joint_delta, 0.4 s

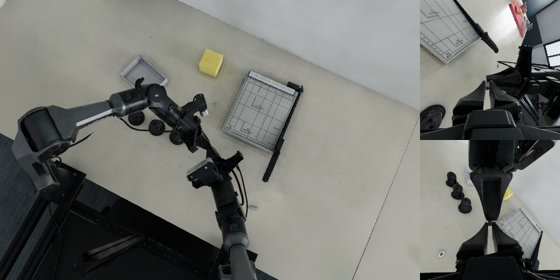R joints 34 77 -22 -18 -20 -15, 270 -94 135, 64 53 -55, 77 -51 40, 7. L joints -34 112 -77 -58 53 43, 283 -69 152, -12 -73 -67, -63 -47 62, 6. Camera 130 -156 1101, 17 8 -98, 43 -90 0

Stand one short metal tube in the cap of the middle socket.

R494503501475495516515 L500500503498501501494
